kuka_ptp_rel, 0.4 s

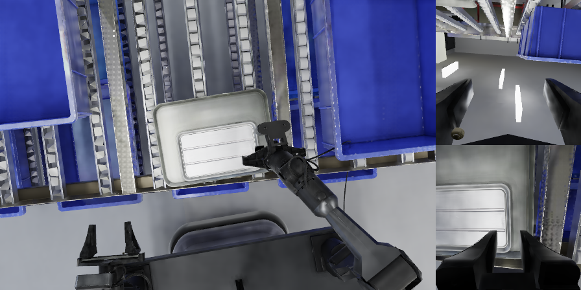R joints 28 92 -63 -4 47 33, 325 -141 166, 31 10 -94, -2 -99 -11, 29. L joints -5 2 1 2 7 -6, 199 283 241, 99 -9 -10, 8 99 -7, 80. Camera 279 -2 1118, 8 -1 -100, -17 -99 0

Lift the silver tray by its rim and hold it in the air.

R: PTP_REL {A1 0.36, A2 7.23, A3 -3.42, A4 0.25, A5 2.09, A6 -0.13}
R: GRIP(27.8)
